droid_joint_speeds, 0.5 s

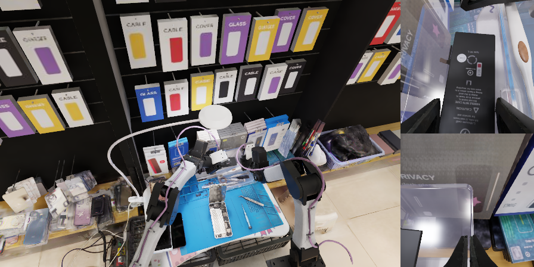R joints 4 118 55 30 -1 0, 511 -271 43, 84 7 -54, 8 -100 -1, 2. L joints -35 158 136 -23 29 43, 502 -139 40, 22 -75 -62, -97 -10 -22, 48. Camera -139 99 1000, 66 -14 -74, -21 -98 0

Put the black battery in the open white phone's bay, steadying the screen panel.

[0.00, 0.05, 0.36, -0.70, -0.01, 0.00, 1.00, -0.01, -0.10, -0.03, -0.18, -0.04, -0.01, 0.59]
